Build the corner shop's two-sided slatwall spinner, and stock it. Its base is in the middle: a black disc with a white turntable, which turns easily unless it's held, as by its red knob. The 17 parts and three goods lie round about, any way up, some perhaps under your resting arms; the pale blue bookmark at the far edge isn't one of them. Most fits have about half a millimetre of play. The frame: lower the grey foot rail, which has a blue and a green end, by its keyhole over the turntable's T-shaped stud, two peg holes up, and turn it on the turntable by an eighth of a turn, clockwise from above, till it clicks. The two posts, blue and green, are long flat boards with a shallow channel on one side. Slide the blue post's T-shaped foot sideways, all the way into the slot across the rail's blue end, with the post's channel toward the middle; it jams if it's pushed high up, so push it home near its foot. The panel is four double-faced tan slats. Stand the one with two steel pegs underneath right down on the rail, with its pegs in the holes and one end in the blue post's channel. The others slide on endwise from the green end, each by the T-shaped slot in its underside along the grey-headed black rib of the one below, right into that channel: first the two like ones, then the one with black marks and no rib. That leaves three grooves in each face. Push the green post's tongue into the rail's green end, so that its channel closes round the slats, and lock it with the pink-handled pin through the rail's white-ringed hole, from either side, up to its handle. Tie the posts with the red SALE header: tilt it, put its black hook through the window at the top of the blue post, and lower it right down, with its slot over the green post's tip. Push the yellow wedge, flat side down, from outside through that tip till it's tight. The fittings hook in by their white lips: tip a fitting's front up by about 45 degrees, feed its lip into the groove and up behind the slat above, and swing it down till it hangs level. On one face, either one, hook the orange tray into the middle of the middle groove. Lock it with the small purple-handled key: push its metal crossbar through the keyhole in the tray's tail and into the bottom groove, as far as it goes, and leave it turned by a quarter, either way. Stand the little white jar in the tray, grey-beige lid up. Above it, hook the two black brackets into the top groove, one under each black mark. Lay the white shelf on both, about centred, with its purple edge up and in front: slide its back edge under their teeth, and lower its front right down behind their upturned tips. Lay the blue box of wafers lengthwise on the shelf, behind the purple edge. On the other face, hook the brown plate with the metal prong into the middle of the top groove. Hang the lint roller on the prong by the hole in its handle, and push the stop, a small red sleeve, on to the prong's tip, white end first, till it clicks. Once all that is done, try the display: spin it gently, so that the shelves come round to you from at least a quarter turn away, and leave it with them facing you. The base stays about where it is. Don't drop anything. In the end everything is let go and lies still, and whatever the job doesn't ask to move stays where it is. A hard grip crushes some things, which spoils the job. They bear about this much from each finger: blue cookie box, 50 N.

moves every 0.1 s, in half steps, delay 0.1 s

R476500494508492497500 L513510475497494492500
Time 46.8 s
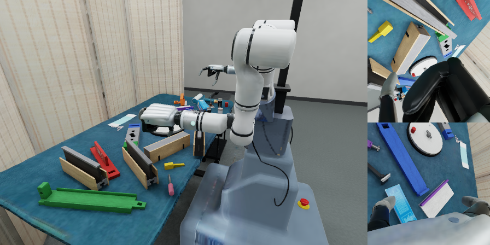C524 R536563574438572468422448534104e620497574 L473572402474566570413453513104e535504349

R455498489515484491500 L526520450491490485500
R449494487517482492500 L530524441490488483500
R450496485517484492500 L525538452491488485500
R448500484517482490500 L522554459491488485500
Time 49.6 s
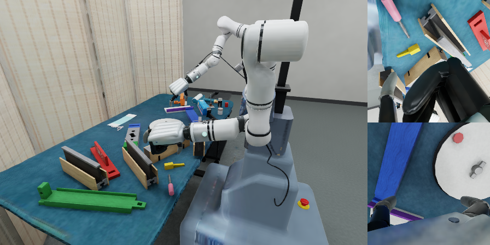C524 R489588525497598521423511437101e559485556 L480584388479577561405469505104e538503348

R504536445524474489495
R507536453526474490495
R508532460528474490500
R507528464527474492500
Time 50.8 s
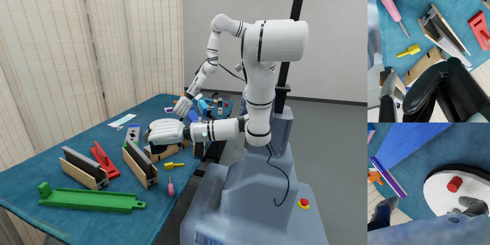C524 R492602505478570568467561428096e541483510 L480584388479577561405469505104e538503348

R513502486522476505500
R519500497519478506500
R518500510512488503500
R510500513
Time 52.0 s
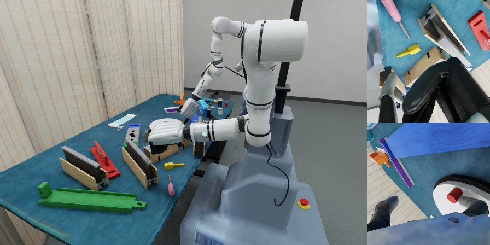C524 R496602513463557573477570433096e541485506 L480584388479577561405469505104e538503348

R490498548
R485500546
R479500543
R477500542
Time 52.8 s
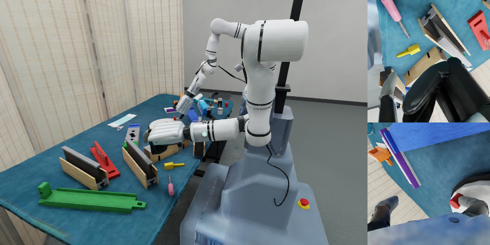C524 R488602529464558573477570433096e542486523 L480584388479577561405469505104e538503348

R460498526
R457498523
R455498518
R455496513
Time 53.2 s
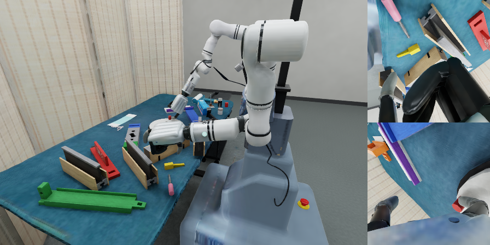C524 R481603533465558573477570433096e543489531 L480584388479577561405469505104e538503348

R454496506
R455496503504494502500
R458496497504492502500
R461496494504494502500
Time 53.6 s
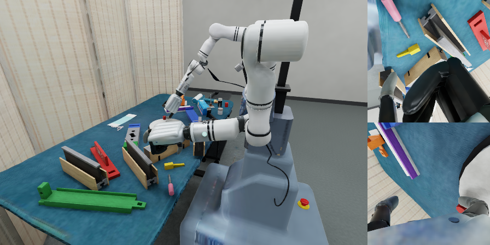C524 R473602534466559573476570432096e542492528 L480584388479577561405469505104e538503348

R466498492
R469498491
R480498496
R483496495
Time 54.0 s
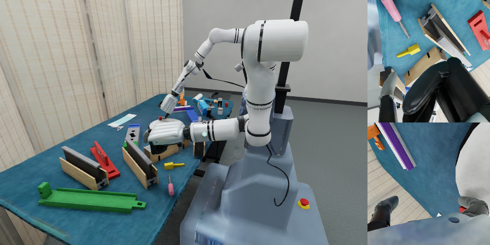C524 R467602533465558573476570433096e540496522 L480584388479577561405469505104e538503348

R483498493
R484498491
R486498492
R487498490
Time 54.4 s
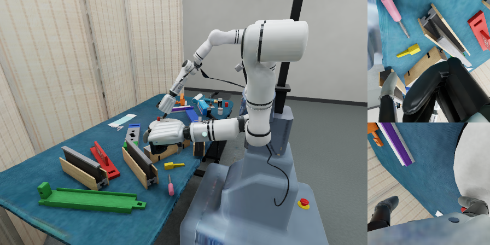C524 R464602532465558573476570433096e540498519 L480584388479577561405469505104e538503348

R487498490
R487498490
R489498491
R492498494
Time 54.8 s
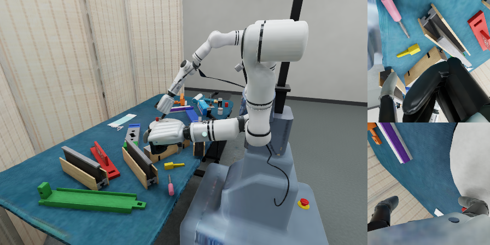C524 R462602530465558573476570433096e539500518 L480584388479577561405469505104e538503348

R495498496
hold
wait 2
R511498509499502502500 L482494523497498497500
R524498519497504503500 L464490548492494492500
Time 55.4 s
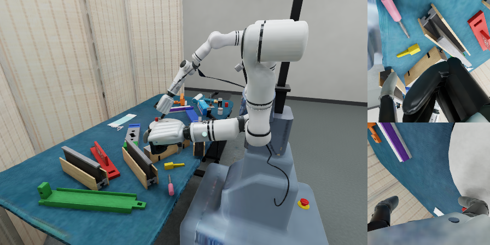C524 R461602530463557573477571433096e540500518 L480584389479577560405470505104e538502348

R535500526493510501500 L455482563492494492500
R522500516494508499500 L474488539496496494500
R519498512489512500500 L473490536498496495500
R523494518484516502500 L461494544493494495500
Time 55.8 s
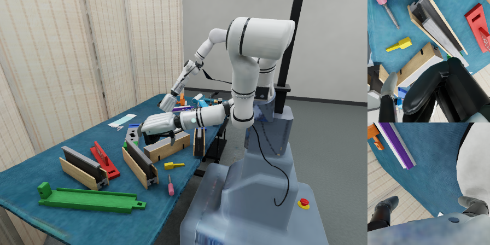C524 R466602533465559573474568432096e540496524 L473583398481582554403475503104e531500351

R530494526482522501500 L454488565495496496500
R517496516488514502500 L474494541
R511496509488514502500 L472494540500498496492
R515496511484518502500 L462500547496496494492
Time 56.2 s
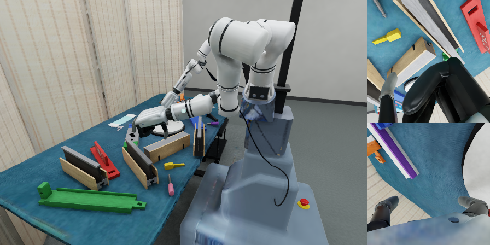C524 R470601536472566570465561429096e543493532 L466582406482585550402479501103e523501356

R517494516481520503500 L455494568497498497500
R510496511488512502500 L474498539
R506496507488514503500 L471498537499496497500
R507492505485516504500 L461506544493494495500
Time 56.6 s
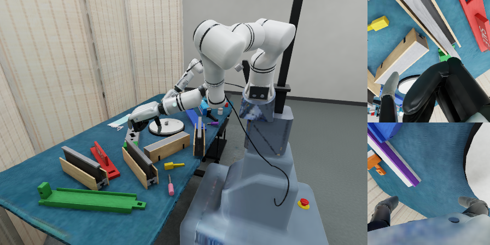C524 R472599539477571566457554427095e545492538 L459582416484586548402482499098e515502364

R510492511481522505500 L454500565497496497500
R504494506488512503500 L473500538
R503496503488514503493 L472504536496498498492
R498490504487516505493 L463512545493496495492
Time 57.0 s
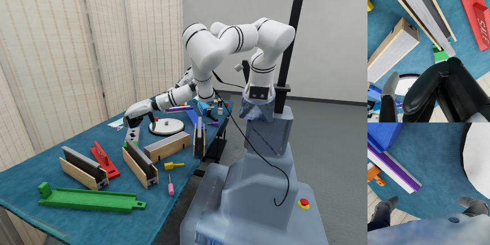C524 R473598540482577561448545428094e547492543 L453583425485588544401485497096e508504373

R499490506481520505500 L456510566495496496500
R498494504488510503500 L474506539
R496494505489512504495 L475512537497498497500
R492490503486516507495 L465522541494494493500
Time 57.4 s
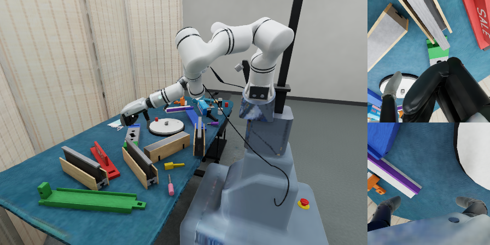C524 R473597540485582555439537429087e549492546 L446586434487591540401488495090e503506384

R492488503482520507500 L460522563496496494500
R496492505489512504500 L476514540
R494492504489512504496 L480522535495496496500
R489490504484516506495 L473536538491492492500
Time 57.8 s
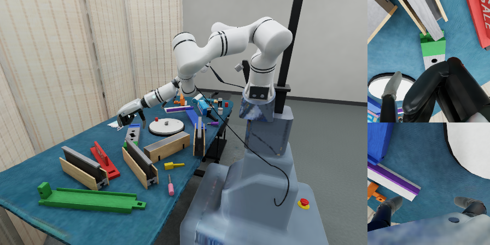C524 R471595541487586549431528433083e550492547 L440590442489593536401491492090e500509395

R487488505483518508500 L469540556493494491500
R491490505491512505500 L481522533497496497500
R492492503489512504496 L489532526495496496500
R488490503486516507500 L484552526491492492500
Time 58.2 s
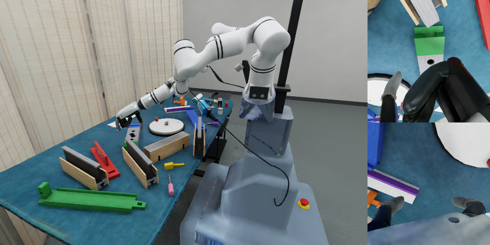C524 R469593542488590542424519438078e551493548 L435597449492595531401496489090e500513408

R484486506483520508500 L485562539490492489500
R492494503489512504500 L492534525496494494500
R488492503487514505495 L498508510
R479488508479524508495 L496498498
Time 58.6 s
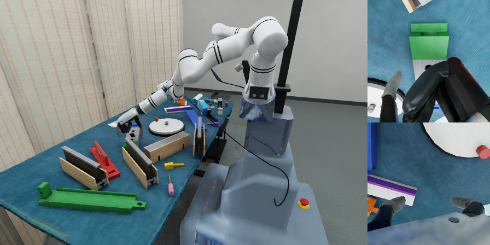C524 R467591542489593535417510446073e551494549 L433606454497597526401501485090e503520419

R473484512476530511494
R476486511476530509500
R476490511476530509494
R473490512476530509495
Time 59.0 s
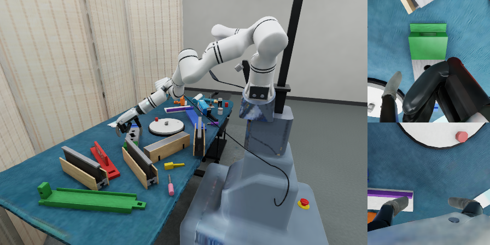C524 R461588545488597522407497463062e550496548 L433606454496597526401500484090e503520419

R476494511477530508494
R478494510477530508500
R482498507475530507493
R483502508476530505495
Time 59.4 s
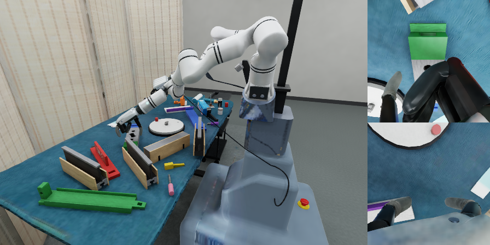C524 R457587547486599508402487486052e549499546 L433606454496597526401500484090e503520419

R485508504477530503493
R486510503475528502495
R491516496474528500500
R492520492473528497500
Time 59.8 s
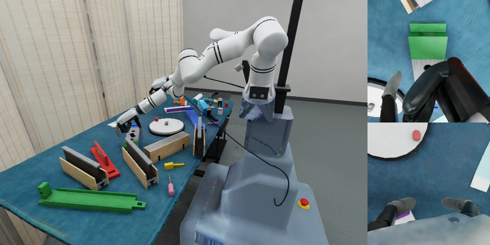C524 R454588549484599494402485510042e547501543 L433606454496597526401500484090e503520419

R496526479471526496500
R500528476472526494500
R502532464471522492500
R503534453469520491500
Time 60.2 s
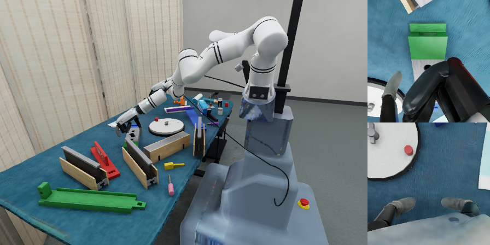C524 R453594545485596478405492531042e545504538 L433606454496597526401500484090e503520419

R507534442467516490500
R509532434467514490500
R505522452479508493500
R504520450483504495500
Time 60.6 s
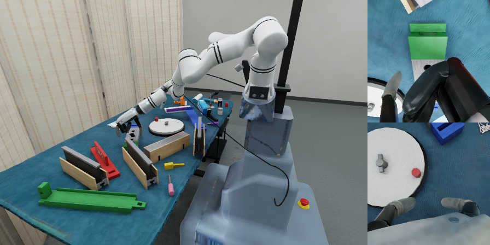C524 R455600535488590459409506542042e543507533 L433606454496597526401500484090e503520419

R506520446482504492500
R507522442480502491500
R502512466488502497500
R499518482
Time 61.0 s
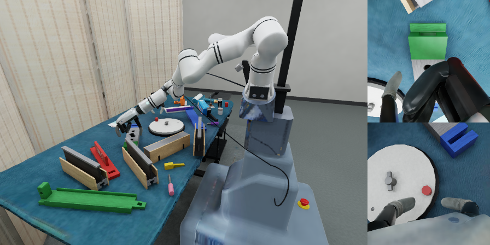C524 R456604525491586449411516542042e543509530 L433606454496597526401500484090e503520419

R498524484
R499526482
R498520484
R498516488
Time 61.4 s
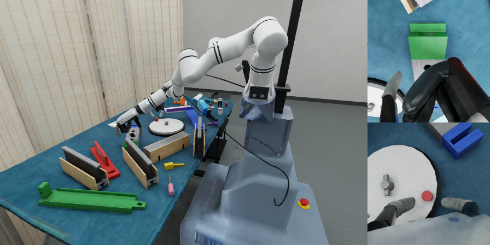C524 R455608522491585449411516542042e543513527 L433606454496597526401500484090e503520419

R499512491
R499512491
R499512491
R500512489
